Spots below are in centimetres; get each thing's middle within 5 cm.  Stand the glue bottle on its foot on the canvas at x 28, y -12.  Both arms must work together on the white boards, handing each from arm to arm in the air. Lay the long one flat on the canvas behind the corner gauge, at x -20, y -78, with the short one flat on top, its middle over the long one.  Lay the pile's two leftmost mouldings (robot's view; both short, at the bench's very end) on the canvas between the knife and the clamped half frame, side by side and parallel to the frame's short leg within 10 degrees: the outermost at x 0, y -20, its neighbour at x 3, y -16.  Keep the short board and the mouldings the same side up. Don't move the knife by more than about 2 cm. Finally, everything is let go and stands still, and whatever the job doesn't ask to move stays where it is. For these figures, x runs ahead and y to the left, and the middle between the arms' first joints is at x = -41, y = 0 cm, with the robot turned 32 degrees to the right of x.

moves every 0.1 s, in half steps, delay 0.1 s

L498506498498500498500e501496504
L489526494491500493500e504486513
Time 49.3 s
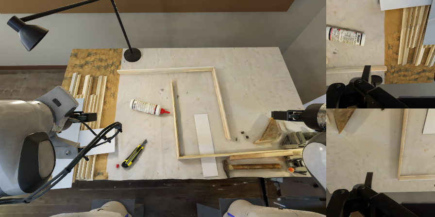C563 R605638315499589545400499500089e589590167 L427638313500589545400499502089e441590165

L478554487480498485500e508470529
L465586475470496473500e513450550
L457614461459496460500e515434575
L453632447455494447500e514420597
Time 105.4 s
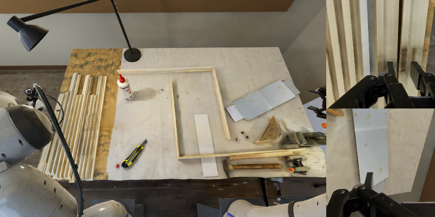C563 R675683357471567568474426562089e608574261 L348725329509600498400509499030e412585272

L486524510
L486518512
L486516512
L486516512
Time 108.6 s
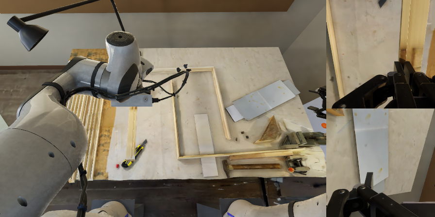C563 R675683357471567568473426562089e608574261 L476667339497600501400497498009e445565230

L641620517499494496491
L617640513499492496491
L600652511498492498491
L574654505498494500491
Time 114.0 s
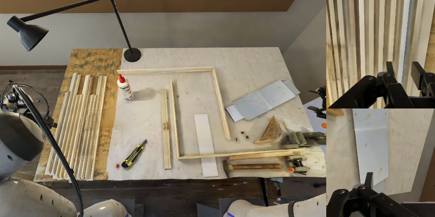C563 R675683357471567568473426562089e608574261 L357709328531595502405531495032e414579264

L470532522499504490500
L485520518501502492500
L496510514501502492500
L503500510501502492500
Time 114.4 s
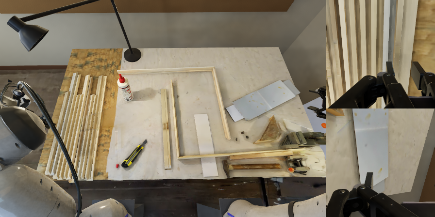C563 R675683357471567568473426562089e608574261 L351715330533594501406533496032e409585270

L505494507501500492500
L507492505501500492500
L508492503501500492500
L508492503501500492500
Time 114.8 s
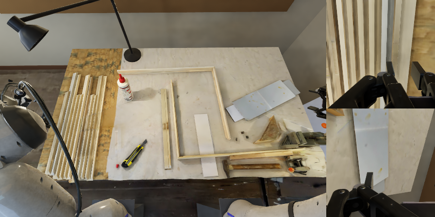C563 R675683357471567568473426562089e608574261 L351715331533594500406533496032e408586271

L504494503501500494500
hold
hold
hold
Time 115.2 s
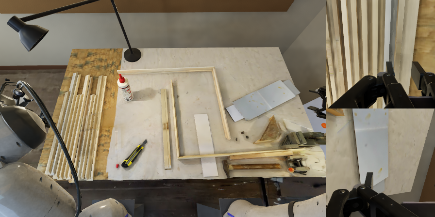C563 R675683357471567568473426562089e608574261 L351714331536593501407536496032e408587271

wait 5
L502504498
L502510498
L506520499
L508530499500502500500
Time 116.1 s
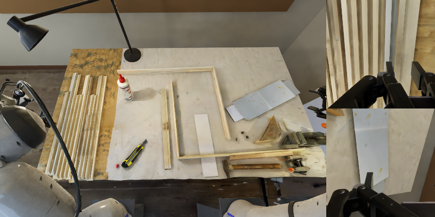C563 R675683357471567568473426562089e608574261 L352715332537593501407537496032e407587272

L510540499
L510548499
L508548501
L508546501
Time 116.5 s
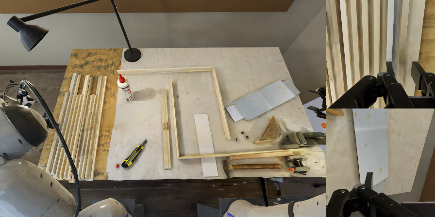C563 R675683357471567568473426562089e608574261 L354720332538592500408538497032e407589273

L506536499503500507500
L504528499503500507500
L503518496
L501510496
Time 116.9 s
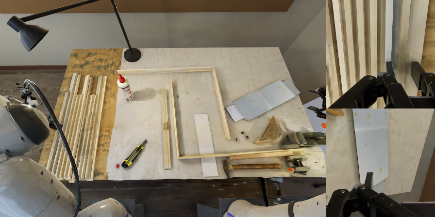C563 R675683357471567568473426562089e608574261 L355725332538592500408538497032e406591275

L501508496
L501506496
L501506496501500504467
L501502496501500504467
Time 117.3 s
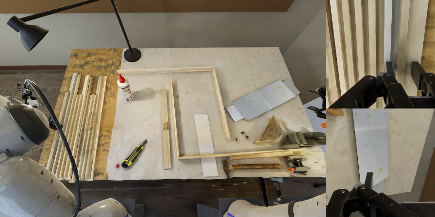C563 R675683357471567568473426562089e608574261 L355725332537593500407537497031e406591275

L507484495500500502470
L513468494500500502480
L525434492499500504490
L538400489499500506490
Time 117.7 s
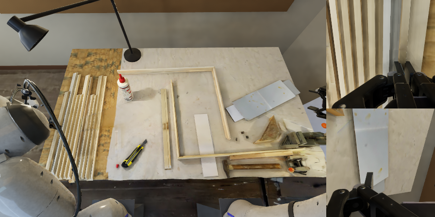C563 R675683357471567568473426562089e608574261 L355725332537593501407537497010e407590274

L563358487498498512490
L584330482495498518490
L612320480495498521490
L632322479494496525490
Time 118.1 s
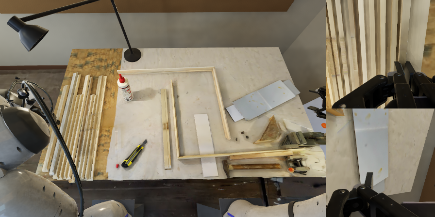C563 R675683357471567568473426562089e608574261 L364705334530595501405530498010e417579263

L649336479496496526490
L656350481498496526490
L662368483498496524490
L664380488500494524490
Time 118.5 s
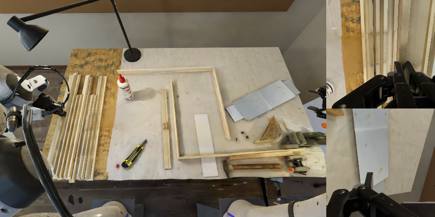C563 R675683357471567568473426562089e608574261 L383685335521598500402521498010e428568246

L667394492499494522490
L669404493499494522490
L671416493497496520490
L671426495497494520490
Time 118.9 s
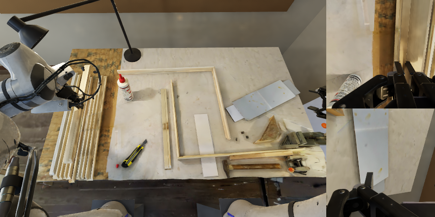C563 R675683357471567568473426562089e608574261 L411670338512599501401512498010e436564229

L672444497495494518490
L672456501495494518490
L669480503496494516490
L667496508496494516490
